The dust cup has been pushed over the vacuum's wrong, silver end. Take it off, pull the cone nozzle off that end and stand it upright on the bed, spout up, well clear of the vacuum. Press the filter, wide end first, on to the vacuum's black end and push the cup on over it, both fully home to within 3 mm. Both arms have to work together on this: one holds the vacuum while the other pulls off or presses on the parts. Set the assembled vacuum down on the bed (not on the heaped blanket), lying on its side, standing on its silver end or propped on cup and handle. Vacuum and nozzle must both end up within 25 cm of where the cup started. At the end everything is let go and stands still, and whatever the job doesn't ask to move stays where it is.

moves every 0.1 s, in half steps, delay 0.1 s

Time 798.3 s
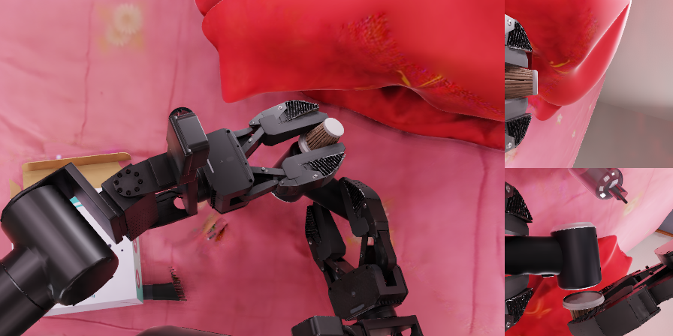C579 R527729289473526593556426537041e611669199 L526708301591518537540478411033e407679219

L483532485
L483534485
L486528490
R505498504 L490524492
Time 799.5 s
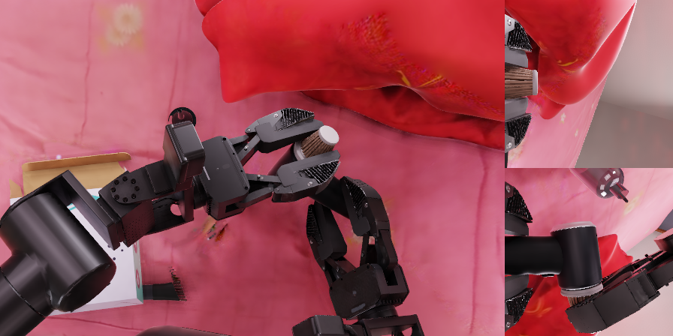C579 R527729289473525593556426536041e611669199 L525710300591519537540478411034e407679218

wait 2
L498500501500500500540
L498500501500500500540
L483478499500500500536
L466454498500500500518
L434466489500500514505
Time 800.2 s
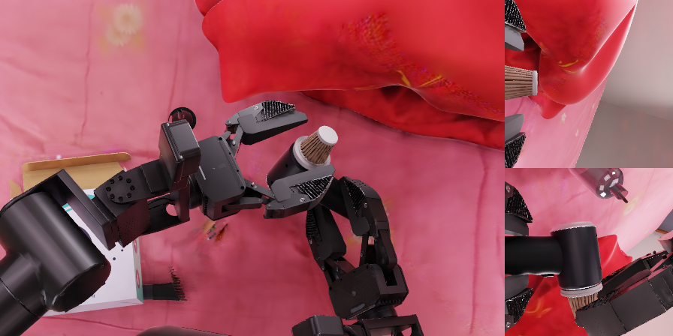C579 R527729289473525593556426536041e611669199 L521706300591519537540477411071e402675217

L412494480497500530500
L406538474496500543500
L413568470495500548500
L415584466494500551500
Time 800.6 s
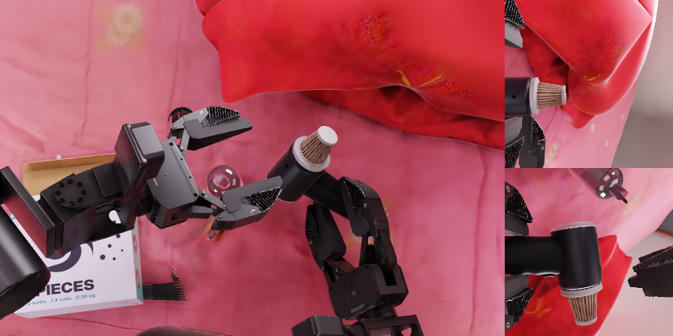C579 R527729289473525593556426537041e611669199 L501716295579549536547488413072e391665216

L418584466495500553500
L432570470495500545500e492490503
L445556473494500536500e501500502
L464536484496500524500
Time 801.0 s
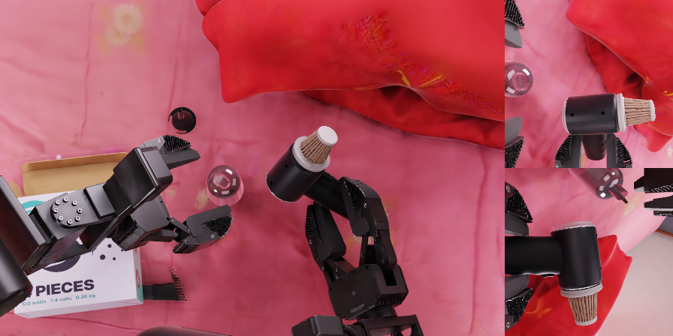C579 R527729289473525593556426537041e611669199 L487729290561571534550498414072e388661217

L478524490500502514500
L494510494501502506500
L500504496
L503498498
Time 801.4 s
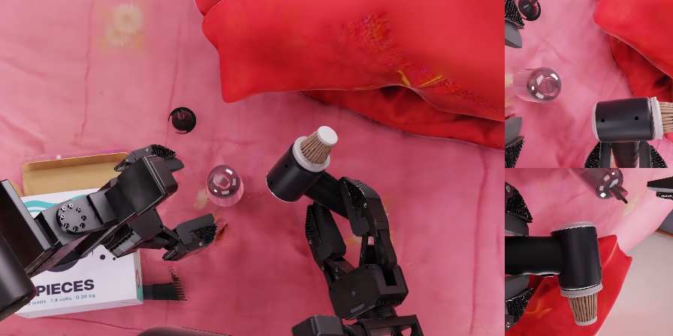C579 R527729289473525593556426537041e611669199 L484732289557575534550502413072e388662217

L503498498
L503498498
L503498498
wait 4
L512516504
L522534510
L533546512
L537550517
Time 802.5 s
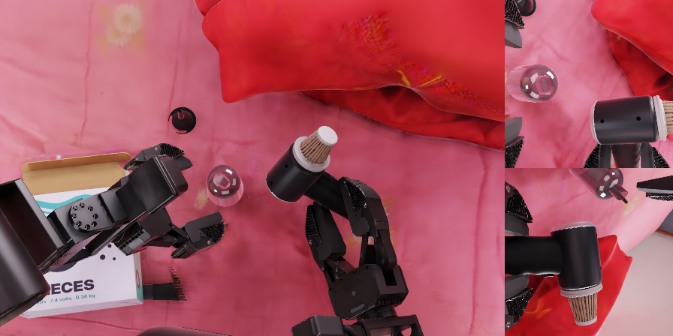C579 R527729289473525593556426537041e611669199 L488738290557575534550502413072e391665219

L531542516
L525532513
L515522509
L510514505
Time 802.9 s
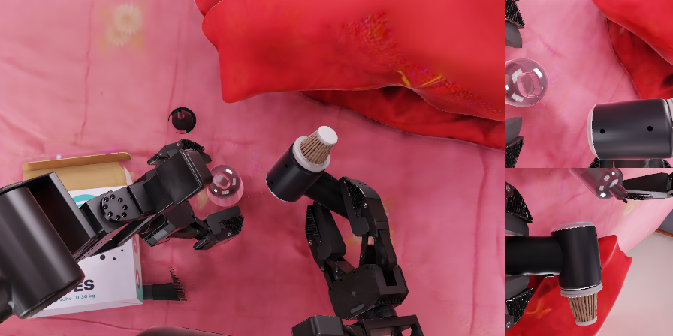C579 R527729289473525593556426537041e611669199 L494744293557575534549502413072e397670221

L502508503
hold
hold
hold
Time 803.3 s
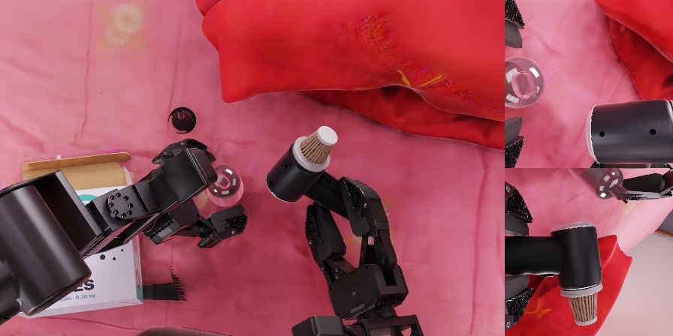C579 R527729289473526593556426537041e611669199 L494745293557575534550502413072e398671222

hold
L500500500498500501460
L500500500498500501460
L502500499499500498460
L502500499499500498460
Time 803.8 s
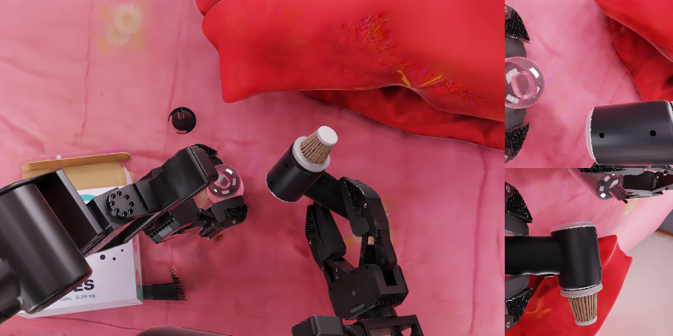C579 R527729289473526593556426537041e611669199 L494745294557575533549501413049e398671222

L499502498498498501460
L497500499500498500460
R500494507504486491490 L498470501
R500490514509470480490 L498440501
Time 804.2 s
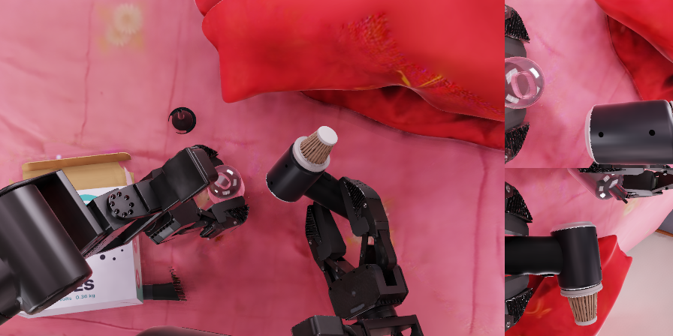C579 R527729289468526591550423540041e615665204 L494742292557576533550500413049e397670223

R504478528516450469490 L505392511497504492490
R501474532519438462490 L505366516493508485490
R505472539523436457490 L503354527493512478490
R504474537523434457490 L503356527491512475490
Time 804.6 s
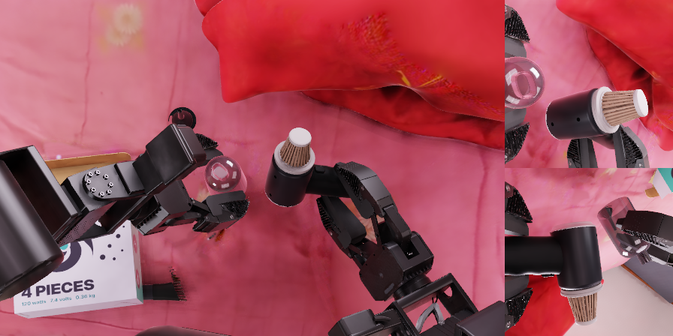C579 R526725294442527576515411543041e623655214 L496721293566571524544490411049e394665227

R508478535518444465490 L502358529489512474490
R509480534517454471490 L506356532488514472490e501480539
R505484527513470480490 L521394546488514470490e521496548
R507488522509482488490 L542428552487514468490
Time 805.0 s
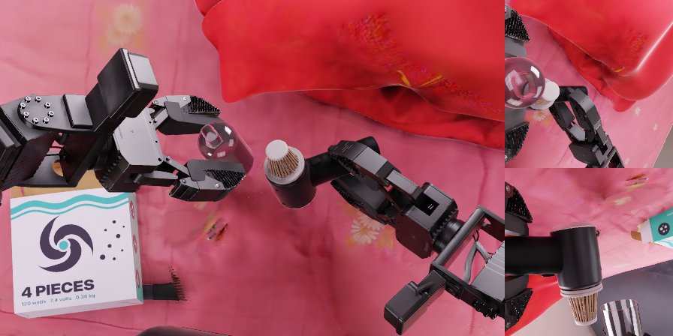C579 R526722299425534557482407532041e628645224 L498695298581558510530473409049e394661234

R505494511504490495490 L549474529491508482490
R505496508 L551496506
R504496507 L538516488
R503496505 L521526489
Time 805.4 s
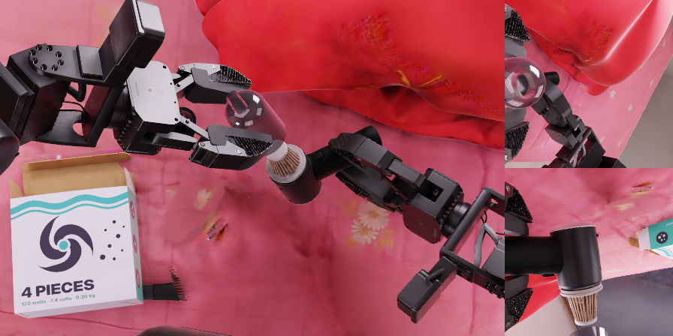C579 R527722299423535553479407531041e629644226 L507692301586551505525467409049e399664239

R501496506 L514536489
R501496506 L516540488
R502498503 L513530490
L509522492
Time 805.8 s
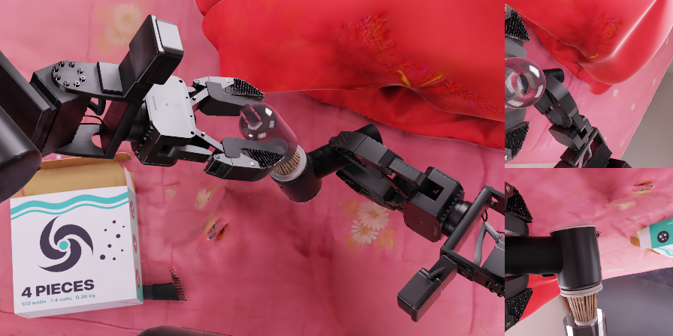C579 R527722300423535554479407530041e629644226 L509699299586551504524467409049e400666238

L506508499
L504504500
hold
hold
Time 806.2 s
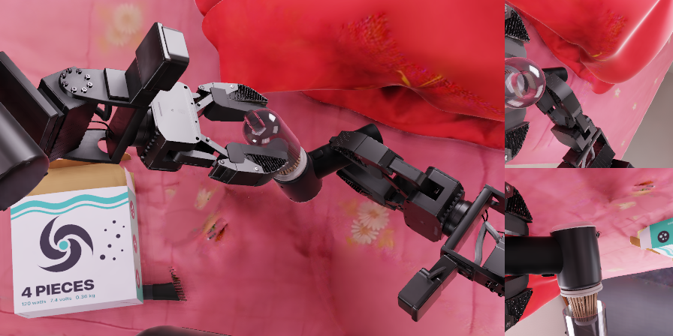C579 R527722300423535554479407530041e629644226 L510700299586551505524467409049e401667237

hold
L505512497502500503490
L509524492505500504490
L511526488
L510524486
L508526490
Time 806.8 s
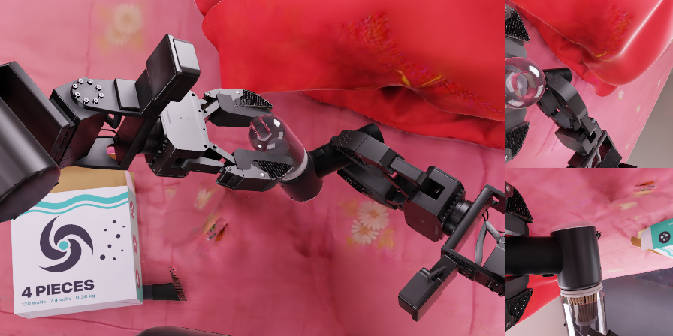C579 R527722300424535554478407530041e629643226 L512704298585552506525470408049e402668237

R497498499 L509532492
R497496499 L508536490
R492492498 L510540486
R489490497 L505534485
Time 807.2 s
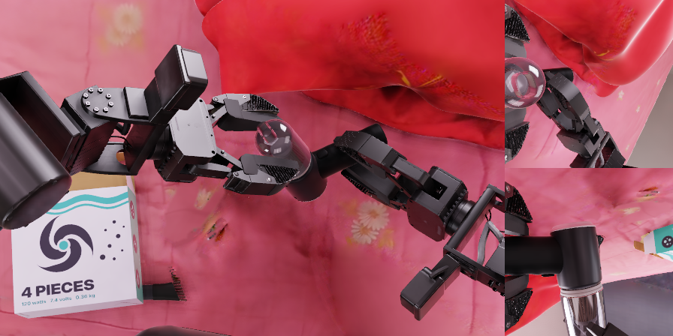C579 R529724300425538554476408531041e629643226 L514707298586551507525471407049e402669235

R485484498 L502530485495500503490
R483482499 L497516488495500503490
R483480499 L494506490495500503490
R483480499 L490498492
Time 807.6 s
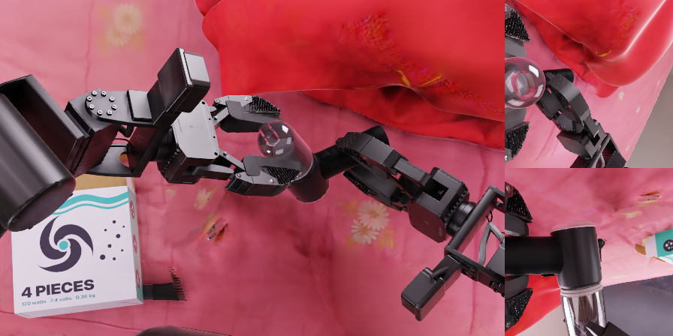C579 R529724300425538554476408531041e629643226 L514708297585552507525470408049e403669235

R485482502 L491492496
R491490501 L494498499
R496494500 L496504498
L498508497
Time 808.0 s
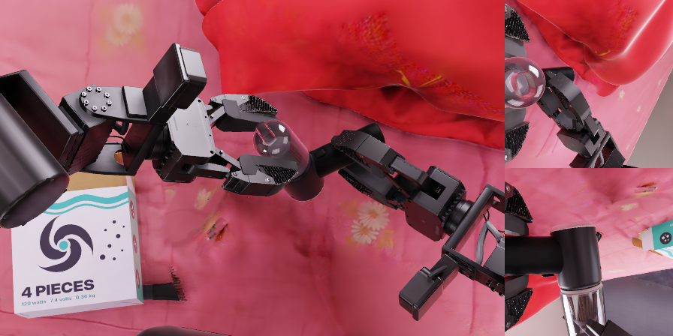C579 R527722300424535554478407530041e629643226 L513706297585552506525470408049e402669236

L498508497
L498508497
L498506497
L498506497
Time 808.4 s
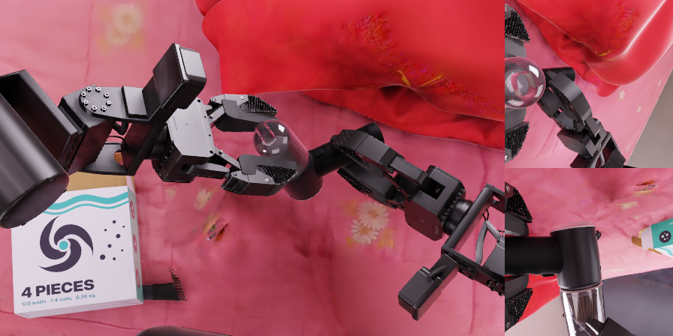C579 R527721300423535554479407530041e629643226 L512706297585552506525470408049e402669236

L498506497
L500506496
L501506497
L501506497
L501506497
L501506497
L498506497498500501519
R502502499 L498506497498500501519
L475486497498500501518
R510512505500504496490 L451462500500500500508
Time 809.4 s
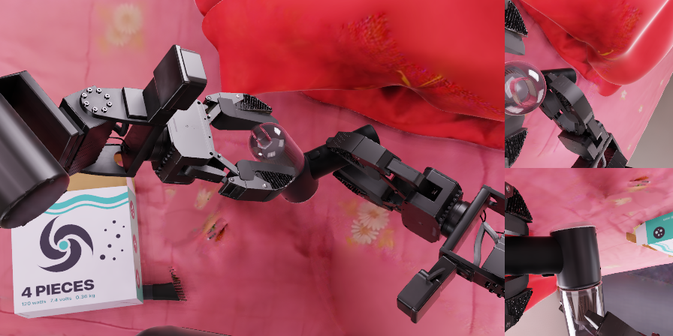C579 R525720299422533553480407529041e629643226 L511706296585553505525469408065e399667234

R513512506500504496490 L411446501
R507508500 L383444498
R498514485484510501490 L383460498
R490520473470518505490 L402472495
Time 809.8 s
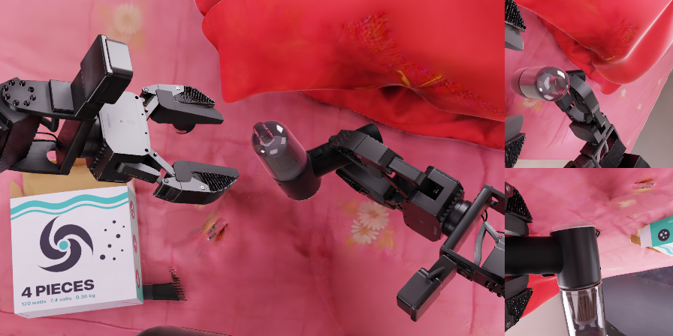C579 R527722300425537555480408534041e629644225 L491697296585553506525469408067e389659229

R475522449451528509490 L434484492
R471526438439536512490 L455488495
R463522429436538514490 L481492496
R465522432437540513490 L493494500
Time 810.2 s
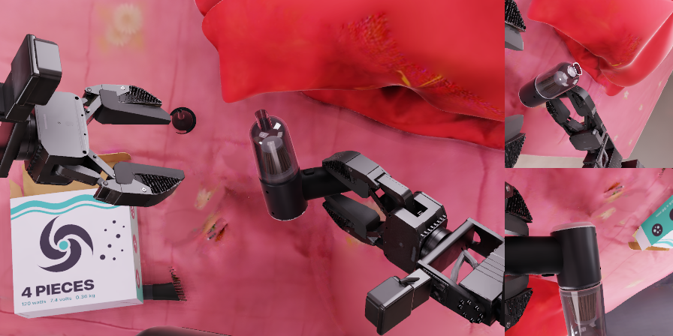C579 R522730287437557553503434575041e627648221 L481695295585553506526469408067e383652223

R464522435437540513490 L502496499
R464522435438538515490 L502496499
R466522438438538515490 L500496500
R469524439437540513490 L500496500
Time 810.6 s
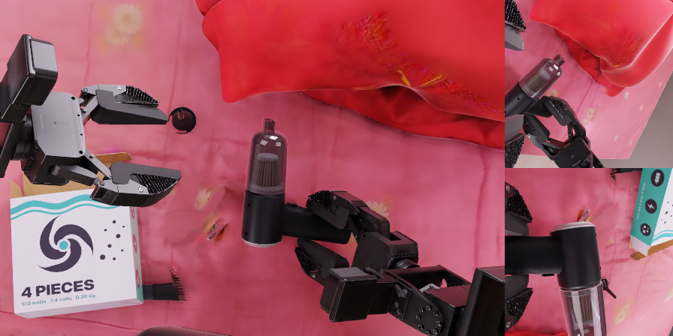C579 R517735275444572541529470591041e623656217 L481695295585553506525469408067e383652223

R475536452448534511490 L500496500
R479548463456528509490
R496554482476516503490e465538470
R501546497493506500490e481518481
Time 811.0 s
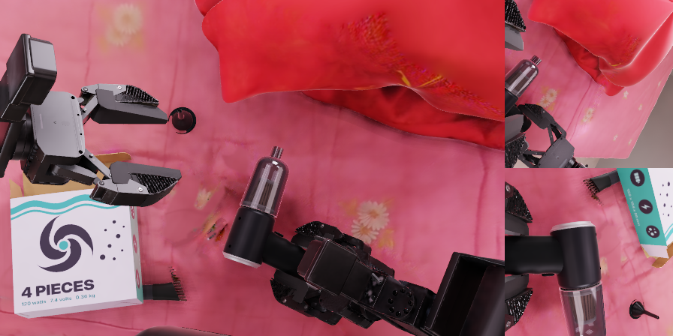C579 R512745267446579529547500588041e615667211 L481695295585553506525469408067e383652223

R502532496
R499522494
R499508498
R501504497
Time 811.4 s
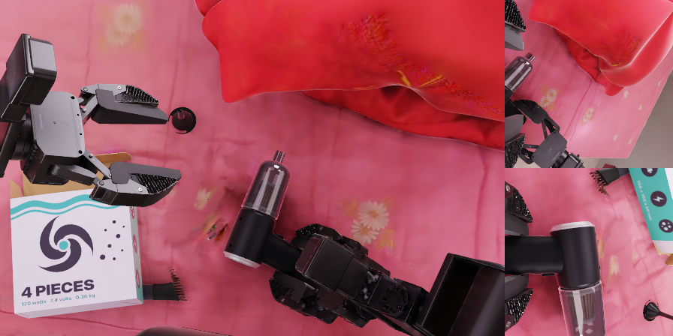C579 R512748267446579529548501588041e613668210 L481695295585553506525469408067e383652223

R501502497
R501502497
R501502497
R501502497
R501502497
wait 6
R500500500500500500522
R502500499500500500522
R500500500500500500520
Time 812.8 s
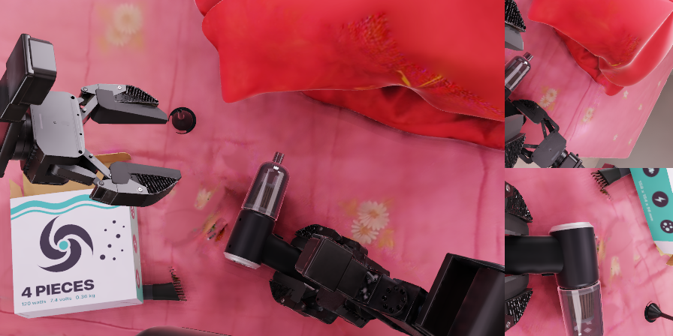C579 R512748266446579528548501588052e613668210 L481695295585553506525469408067e383652223

R500500500500500500510
R512482493
R525464487
R541438482
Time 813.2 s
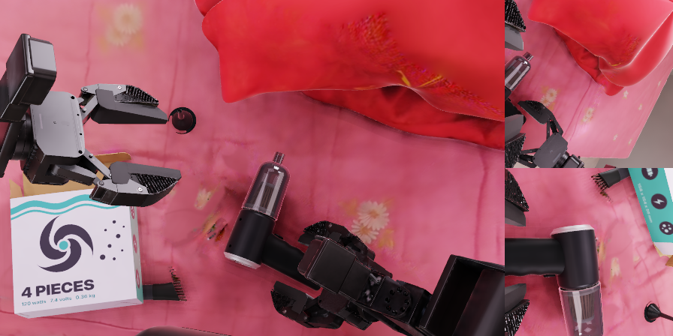C579 R514745265446579528548502588062e616664209 L481695295585553506525469408067e383652223

R547420478
R539420483
R529430489
R520452495
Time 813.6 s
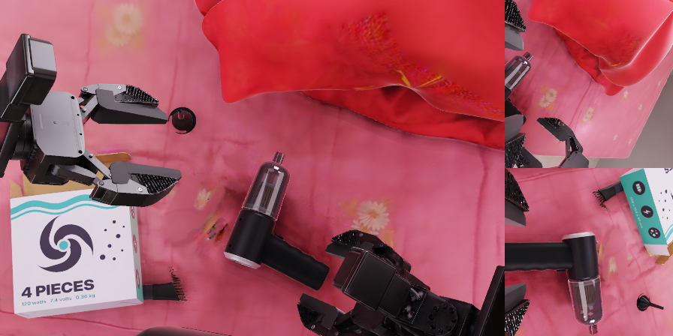C579 R522731261446579528548502588062e624653208 L481695295585553506525469408067e383652223

R514468496
R508484497
R503492501
hold
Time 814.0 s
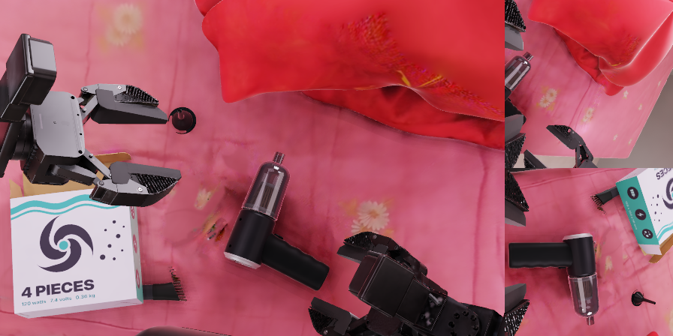C579 R524727260446579528548501588062e627648208 L481695295585553506525469408067e383652223

hold
hold
hold
hold
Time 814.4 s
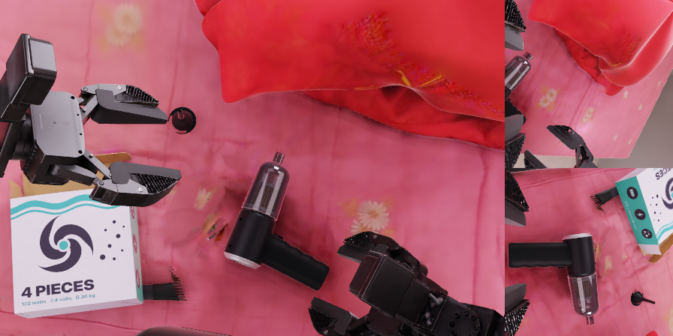C579 R524727260446579528548501588062e627648208 L481695295585553506525469408067e383652223

hold
hold
hold
hold
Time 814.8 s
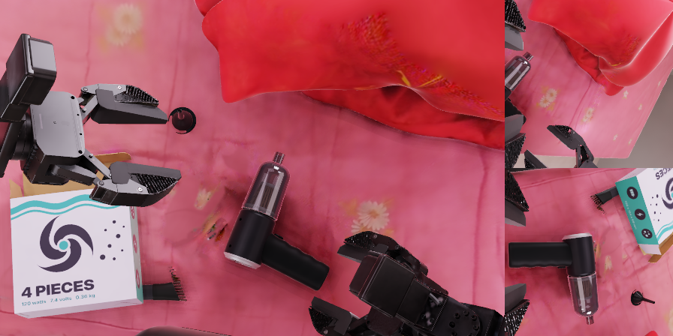C579 R524727260446579528548501588062e627648208 L481695295585553506525469408067e383652223

hold
hold
hold
hold
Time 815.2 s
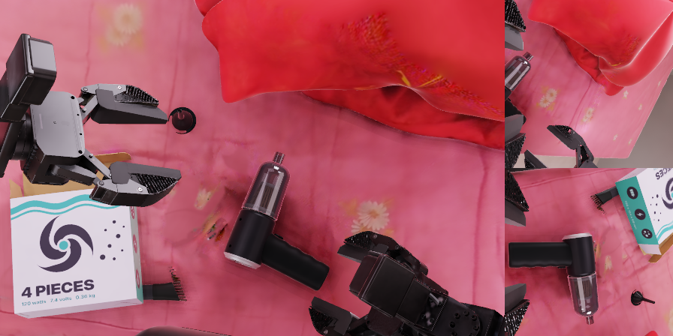C579 R524727260446579528548501588062e627648208 L481695295585553506525469408067e383652223

done
